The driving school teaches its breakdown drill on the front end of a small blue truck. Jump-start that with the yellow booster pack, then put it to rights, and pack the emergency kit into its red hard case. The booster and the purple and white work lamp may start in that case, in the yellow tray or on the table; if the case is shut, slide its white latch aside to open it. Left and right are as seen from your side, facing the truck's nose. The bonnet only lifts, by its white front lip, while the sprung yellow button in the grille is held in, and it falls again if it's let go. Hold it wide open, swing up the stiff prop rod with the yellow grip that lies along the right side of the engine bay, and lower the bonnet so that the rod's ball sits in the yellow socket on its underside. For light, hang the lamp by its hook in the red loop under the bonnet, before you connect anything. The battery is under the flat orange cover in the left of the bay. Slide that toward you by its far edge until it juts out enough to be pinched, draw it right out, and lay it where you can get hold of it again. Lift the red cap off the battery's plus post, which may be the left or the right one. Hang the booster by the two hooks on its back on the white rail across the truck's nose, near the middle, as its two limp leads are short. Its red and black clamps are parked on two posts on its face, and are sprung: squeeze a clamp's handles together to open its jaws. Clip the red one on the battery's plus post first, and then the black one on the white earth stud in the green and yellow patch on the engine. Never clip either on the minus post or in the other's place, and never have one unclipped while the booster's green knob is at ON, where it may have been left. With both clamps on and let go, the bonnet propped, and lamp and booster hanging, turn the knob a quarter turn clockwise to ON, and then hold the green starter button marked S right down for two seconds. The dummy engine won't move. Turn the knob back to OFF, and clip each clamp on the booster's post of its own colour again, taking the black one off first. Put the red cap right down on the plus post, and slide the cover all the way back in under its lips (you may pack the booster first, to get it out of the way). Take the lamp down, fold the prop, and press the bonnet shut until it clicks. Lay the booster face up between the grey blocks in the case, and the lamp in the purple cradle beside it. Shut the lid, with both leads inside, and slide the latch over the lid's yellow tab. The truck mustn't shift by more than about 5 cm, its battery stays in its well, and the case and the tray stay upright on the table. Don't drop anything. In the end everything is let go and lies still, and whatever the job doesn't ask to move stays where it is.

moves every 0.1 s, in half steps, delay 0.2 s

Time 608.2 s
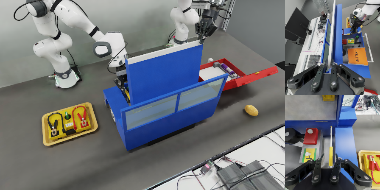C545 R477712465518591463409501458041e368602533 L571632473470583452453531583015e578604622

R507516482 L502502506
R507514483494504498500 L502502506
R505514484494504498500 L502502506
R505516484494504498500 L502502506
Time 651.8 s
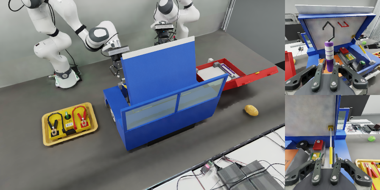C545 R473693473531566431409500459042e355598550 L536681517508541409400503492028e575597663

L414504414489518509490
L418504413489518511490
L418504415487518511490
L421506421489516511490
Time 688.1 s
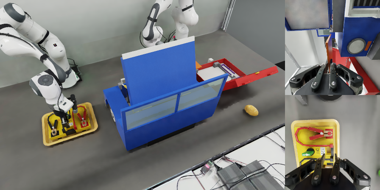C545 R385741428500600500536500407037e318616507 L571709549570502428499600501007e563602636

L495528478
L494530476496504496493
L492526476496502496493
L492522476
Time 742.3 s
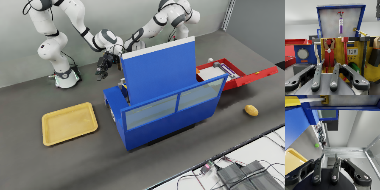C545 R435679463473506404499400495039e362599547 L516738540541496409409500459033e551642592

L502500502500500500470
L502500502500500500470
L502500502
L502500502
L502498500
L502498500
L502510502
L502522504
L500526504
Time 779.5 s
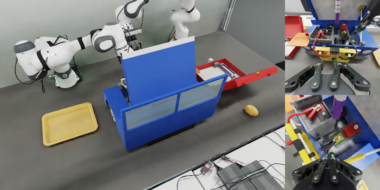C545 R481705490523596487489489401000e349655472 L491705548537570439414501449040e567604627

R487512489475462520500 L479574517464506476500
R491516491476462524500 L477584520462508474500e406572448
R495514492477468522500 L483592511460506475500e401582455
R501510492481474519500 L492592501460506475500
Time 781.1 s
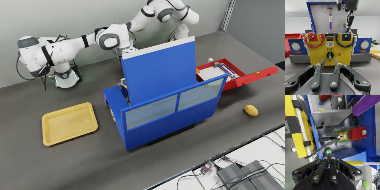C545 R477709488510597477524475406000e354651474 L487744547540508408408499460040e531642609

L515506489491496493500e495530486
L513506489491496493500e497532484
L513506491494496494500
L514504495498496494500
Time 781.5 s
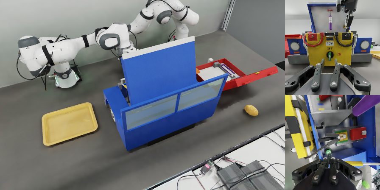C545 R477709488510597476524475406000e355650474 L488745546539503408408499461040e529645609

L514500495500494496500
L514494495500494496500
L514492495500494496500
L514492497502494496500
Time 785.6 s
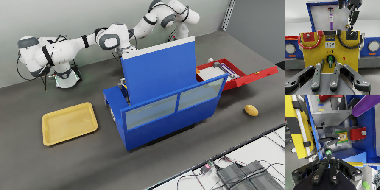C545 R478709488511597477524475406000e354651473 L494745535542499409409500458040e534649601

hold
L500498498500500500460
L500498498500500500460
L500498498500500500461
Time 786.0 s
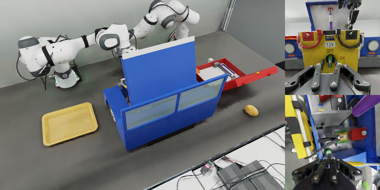C545 R478709488511597477524475406000e354651473 L494746535541500409409500459040e535649601

L500498500500500500476
L500500500500500500487
L500500500500500500487
L500500500500500500487
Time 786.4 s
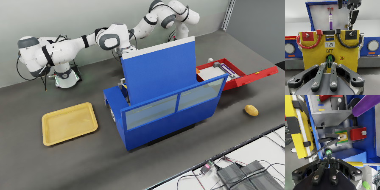C545 R478709488511597477524475406000e354651473 L494746535541500409409500459013e535649601

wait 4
L500500500504500494490
L500500500507500487490
L500500500512500475490
L500500500516500465490
L500500500519500459490
L500500500521500456490
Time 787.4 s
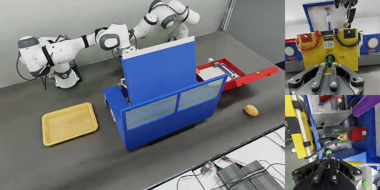C545 R478709488511597477524475406000e354651473 L494746535541500409409510459013e535649601

L500500500521500454490
L500500500521500454490
L500500500521500454490
L500500500521500454490
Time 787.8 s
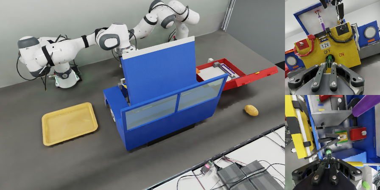C545 R478709488511597477524475406000e354651473 L494746535541499409414535462013e535649601

L498500500521500454490
L498500500521500454490
L498500500521498454490
L498500500523498454490
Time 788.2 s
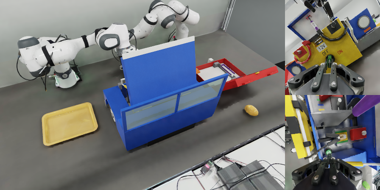C545 R477709488511597477524475406000e354651473 L494745535540499409426558467013e535649601

L498500500523498454490
L498500500523498456490
L498500500523498456490
L498502500523498456490
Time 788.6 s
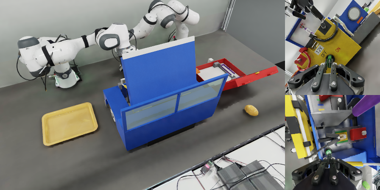C545 R477709488511597477524475406000e354651473 L494745535540498408443578474013e534649601

L498502498523498456490
L498502498523496456490
L498502498523496456490
L498502498523496456490
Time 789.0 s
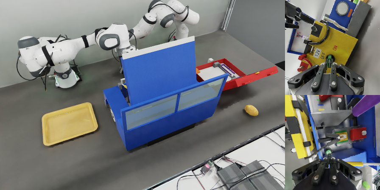C545 R477709488511597477524475406000e354651473 L494745535540498408465592483013e533648602

L498502498523496456490
L496502498523496456490
L496504498522496464490
L496504498518496471490
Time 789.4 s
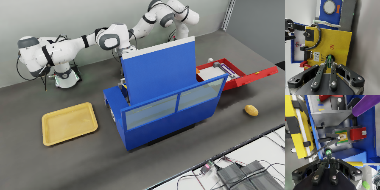C545 R477709488511597477524475406000e354651473 L494745535539498408489599493013e533648603

L496504498513496483490
L498504498510496493490
L496504498506496498490
L496504498506496500490
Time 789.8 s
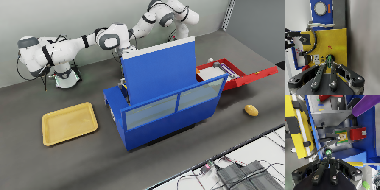C545 R477709488511597477524475406000e354651473 L494745535539497408504600499013e532648603

L496504498506496500490
L498504498506496500490
L498504498504496502490
L498504498
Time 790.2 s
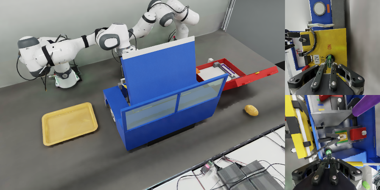C545 R477709488511597477524475406000e354651473 L494745535539498408505600500013e532648604

L498504498
L498504498502498502519
L498504498502498502519
L498504498502498502519
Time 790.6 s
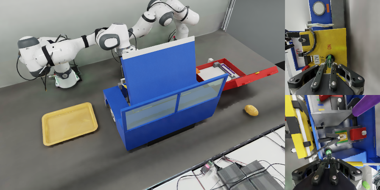C545 R477709488511597477524475406000e354651473 L494745535540498408505600500013e532647605

L500498500500496502511
L500492502
L498490504
L498492506
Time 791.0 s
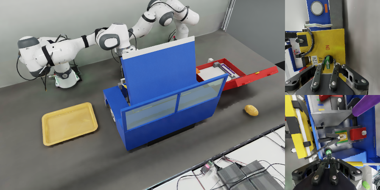C545 R477709488511597477524475406000e354651473 L494747534540501409504600503032e532647605

L500494506
L504494504
L504496502
L504498500
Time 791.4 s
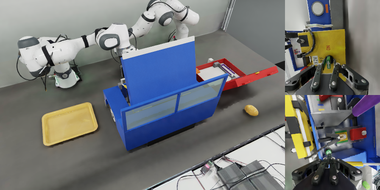C545 R477709488511597477524475406000e354651473 L493746535541501409504600502032e531647605

hold
hold
hold
hold
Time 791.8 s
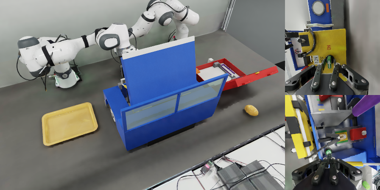C545 R477709488511597477524475406000e355651473 L494745535541500409504600502032e531647605

R500516500
R500532500
R502544498
R504550498
R506550500
R510546503
R510544505
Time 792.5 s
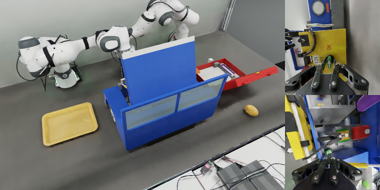C545 R476714487509596475524474407000e355652473 L494745535541500409505600502032e531647605

R510544505
R509546507504500496500
R507548510504500496500e498516494
R507540510504498496500e498512496
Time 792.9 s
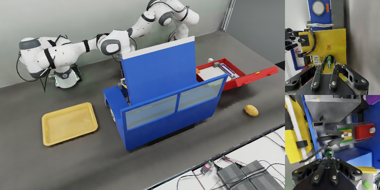C545 R476719487509596475524473407000e355653473 L494745535541500409505600502032e531647605

R507538510506498496500
R505542512506498496500
R505548512506498498500
R505550512
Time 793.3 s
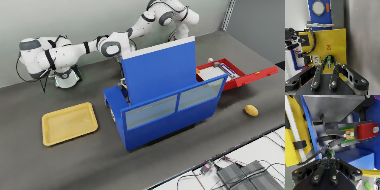C545 R476722487509596474524473407000e354653473 L494745535541500409505600502032e531647605

R503554514506500498500
R503560514506500498500
R503564514506500498500
R503566514508498499500
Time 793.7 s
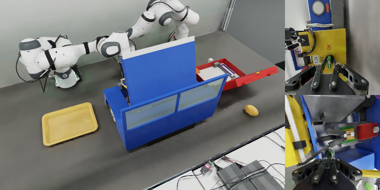C545 R476722487510596473524472407000e354654472 L494745535541500409505600502032e531647605

R503566514508498499500
R503566514510498501500
R503566514510498501500
R503566514510498501500
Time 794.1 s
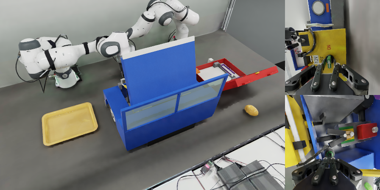C545 R476722487511596473523471407000e354653472 L494746535541500409504600502032e531647605

R503566514510498501500
R503566514510498501500
R503566514510498501500
R503566514510498501500
R503566514510498501500
R503566514510498501500
R503566514510498501500
R503566514510498501500
R503566514510498501500
R503566514510498501500
R503566514510498501500
R503566514510498501500
R503566514510498501500
R503566514510498501500
R503566514510498501500
R503566514510498501500
R503566514510498501500
R503566514510498501500
R503566514510498501500
R503566514510498501500
R503566514510498501500
R503566514510498501500
R503566514510498501500
R503566514510498501500
R503566514510498501500
R503566514510498501500
R503566514510498501500
R503566514510498501500
R503566514510498501500
R503566514510498501500
R503546514510498501500
R505524512510498501500
R505502510510498501500
R507482510510498501500
R507466508510498501500
R504462506508498503500
R504464500506498504500e505474510
R504472498506498506500e505474510
R502474494504498506500 L500500500500502498468
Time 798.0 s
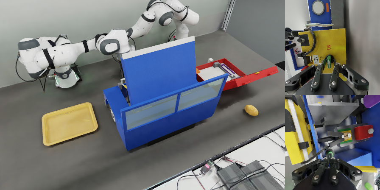C545 R477717489512596474522472407000e353653473 L494746535541500409504600502032e531647605

R501474490502496506500 L500500500500502498468
R501472490500496506500 L502500500500500498469
R501472490500496506500 L502500500502500500484
R499472490500496506500 L502504500502500500487
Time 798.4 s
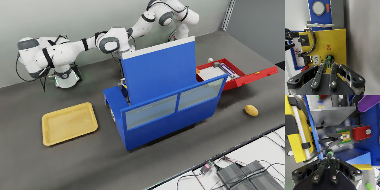C545 R478714489513596476521474406000e353652473 L494745535541499409504600501015e531647605

R499472490499496508500 L502504500502500500487
R499474490499496508500 L502504500502500500487
R499480490499496508500 L502504500
R501484490498496506500 L502504500
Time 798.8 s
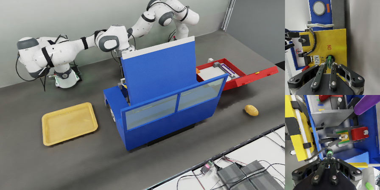C545 R478711489513596477521474406000e353652473 L494745535541499409504600501013e531647605

R501488490498496506500 L502504500
R501490490499496508500 L502504500
R501490490499496508500 L502504500499500510490
R501490490499496508500 L502504500493500520490
R503490490498496506500 L502504500488500533490
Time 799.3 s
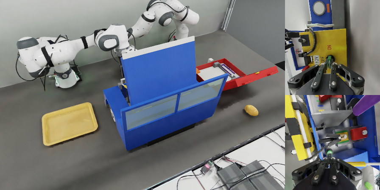C545 R477710489513596477522475406000e353651473 L494745535541499409504600501013e531647605

R504494494 L502504500483500543490
R504500498 L502504500481500549490
R504504500 L502504500479500551490
R502506502 L502504500479500551490
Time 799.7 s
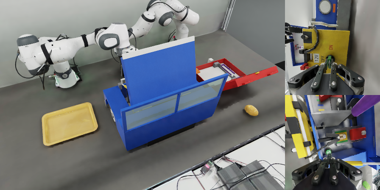C545 R477708488511597477524475406000e354648474 L494745535541499409490599494013e531647605

R502506502 L502504500479502551490
R500504502 L502504500479502551490
L502504500479502551490
L502504500479502551490
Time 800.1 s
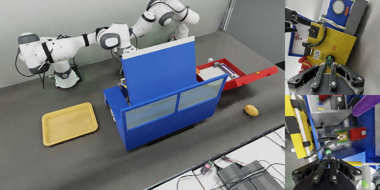C545 R478709488509597476524474407000e355647475 L494745535541499409466593483013e531647605

L502504500479502551490
L502504500479502551490
L502504500477500552490
L502504500477500552490
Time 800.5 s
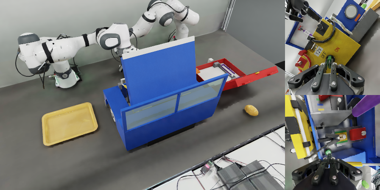C545 R478709488510597476524474406000e355647475 L494745535541499409444579474013e532647604

L502504500477500552490
L502504500477500552490
R500502504 L502504500477500550490
R500502504 L502504500477500550490e504502494
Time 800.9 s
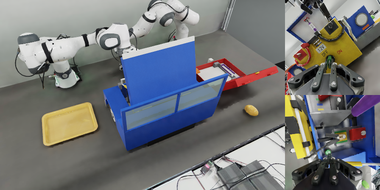C545 R478709487510597476524474406000e355647475 L494745535541500409426559467013e533647604

R500502504 L502504500477500550490e504504496
R500502504 L502504500477500552490
R500502504 L502504500477500552490
R500502504 L502504500477500550490
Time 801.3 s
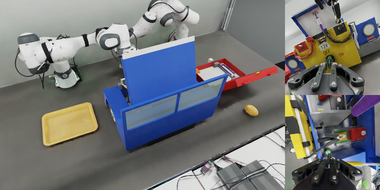C545 R478709487510597476524474406000e354647475 L494745535541500409415535461013e533647603

R500502504 L502504500477500550490
L502504500481500543490
L502504500482500537490
L502504500490500525490
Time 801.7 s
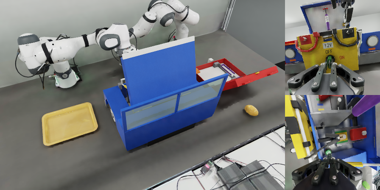C545 R478709488510597477524475406000e354648475 L494745535541500409409509459013e533647603

L502504500493500515490e511512481
L502504500495500510490e509512483
L502504500495500508490
L502504500494500506490
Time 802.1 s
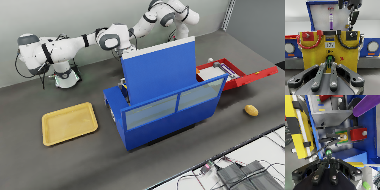C545 R478709488510597478525476406000e354648475 L494745535541500409409498459014e534647602

L502504500496500506490
L502504500496500504490
hold
hold
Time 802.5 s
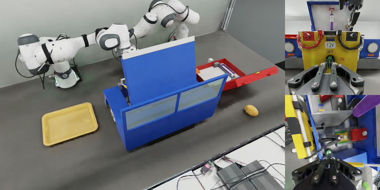C545 R478709488510597478525476406000e354648475 L494745535540500409409496460014e534648601

L502504500
L502504500
L502504500
L502504500502498500527
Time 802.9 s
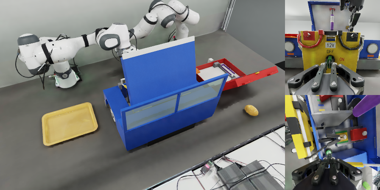C545 R478709488510597478525476406000e354648475 L494745535540499408409494460014e535648601

L502504500502498500527
L502504500502498500527
L500500500502498500518
L494492500500500500505
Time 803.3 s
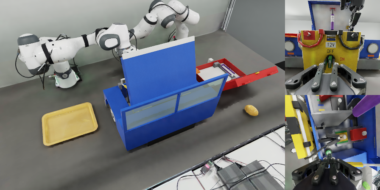C545 R478709488511597477525475406000e354648475 L494746535541500409409494459029e535649601

L490486499
L490484499
L492484499
L494486496
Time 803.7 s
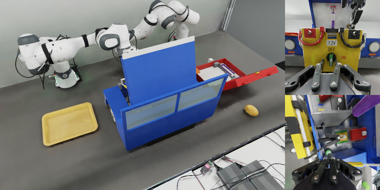C545 R478709488510597477525475406000e354648475 L495747535541501409409494459041e535649600

L496488498
L498490500
L498490500
L500492502
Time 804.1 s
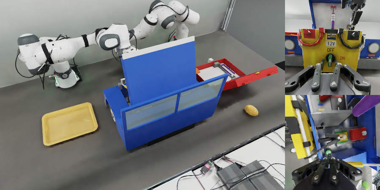C545 R478709488510597477525475406000e354648475 L494747535541501409409493459041e535649600

L500494502
L500496502
hold
L504500502
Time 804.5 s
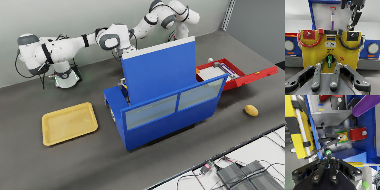C545 R478709488510597477525475406000e354648475 L494746534541500409409493459041e535649600

L504500502
L504500502
L504500502
L504500502
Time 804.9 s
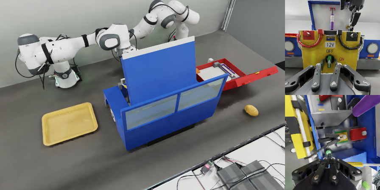C545 R478709488510597477525475406000e354648475 L493745534541500409409494459041e535649601

L504500502
hold
hold
hold
hold
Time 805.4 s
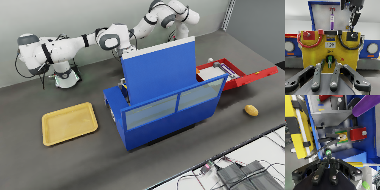C545 R478709488510597477525475406000e354648475 L494745535540499409409494460041e535648601

hold
R500494504502508498540 L492502525
R501490508506516498540 L479502548
R503482514510530495540 L470502566502500502500
R505478522514538495540 L465500577502502504500
